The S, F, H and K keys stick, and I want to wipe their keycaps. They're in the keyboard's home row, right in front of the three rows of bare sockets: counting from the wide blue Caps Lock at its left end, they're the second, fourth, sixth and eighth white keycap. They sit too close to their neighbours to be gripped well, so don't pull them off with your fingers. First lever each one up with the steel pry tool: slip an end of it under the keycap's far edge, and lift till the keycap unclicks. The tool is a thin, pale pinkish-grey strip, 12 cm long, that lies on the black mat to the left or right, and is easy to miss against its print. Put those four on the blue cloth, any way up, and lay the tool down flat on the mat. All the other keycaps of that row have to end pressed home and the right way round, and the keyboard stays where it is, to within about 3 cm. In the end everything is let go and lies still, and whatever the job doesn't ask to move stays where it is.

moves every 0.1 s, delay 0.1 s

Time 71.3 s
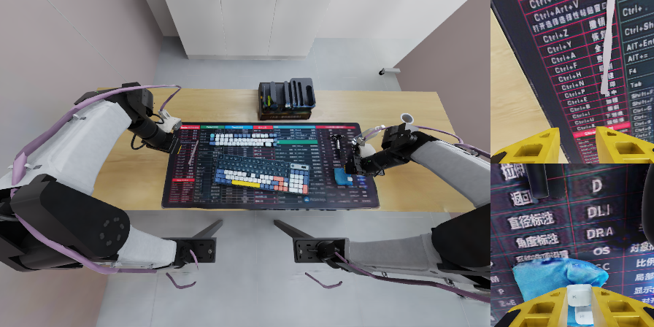C574 R609644283501600497599499487016 L427629302500600500597500475026

R501503497
hold
hold
hold
hold
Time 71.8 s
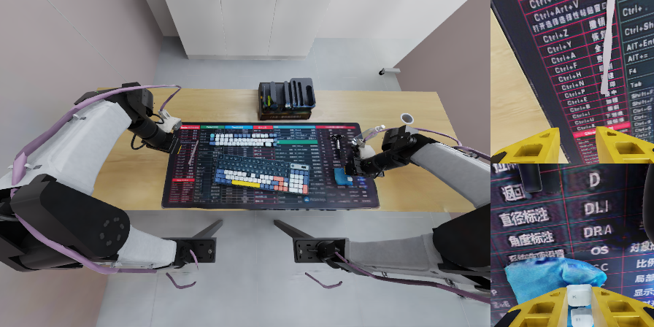C574 R609645282500600498599500488016 L427629302500600500597500475026

R500499500500501500514
R500499500500501500509
R500499500500501500506
hold
hold
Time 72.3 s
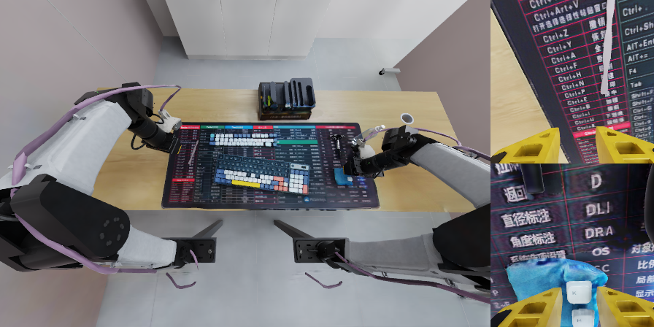C574 R609645282500600498599500488025 L427629302500600500597500475026

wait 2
R500488500
R500477500
R493469501500500499506
R486464503502500499506
R471472502
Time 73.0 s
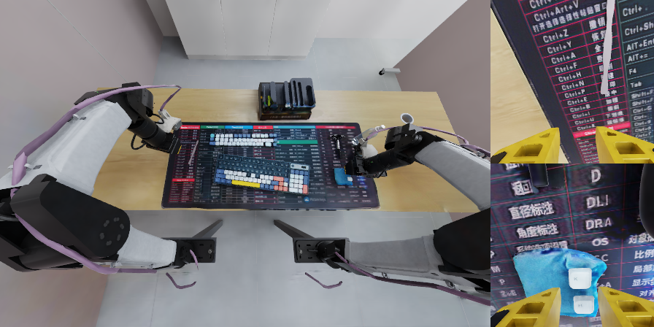C574 R609641282499600497599500487028 L427629302500600500597500475026

R459482500
R457492500
R456497496
R457498497499503500500
R459497498500503499500
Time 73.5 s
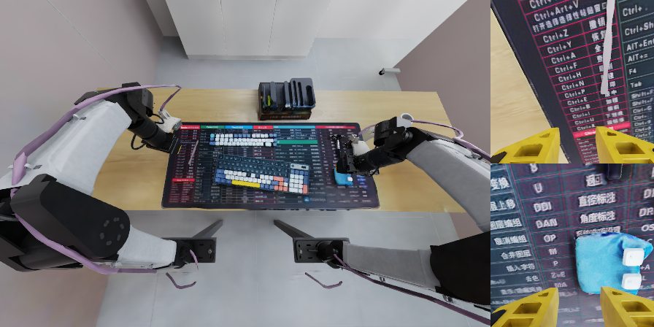C574 R593636282500600497599500490030 L427629302500600500597500475026

R458495499501503499500
R458496499501504499500
R462496499501503499500
R461497499501503499500
R459497499501504499500
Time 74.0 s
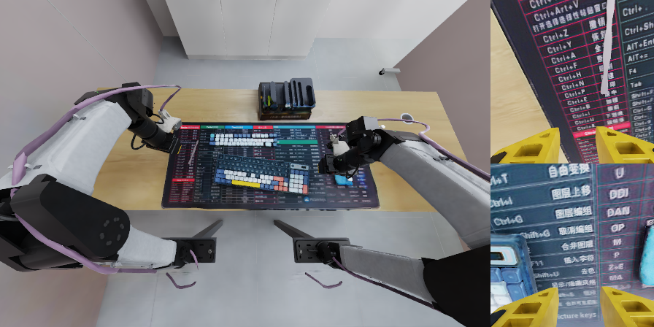C574 R576636282500600497600499490030 L427629302500600500597500475026

R461497499501503499500
R460497499501503499500
R460496499501504499500
R461496500501504500500
R460496500501504500500
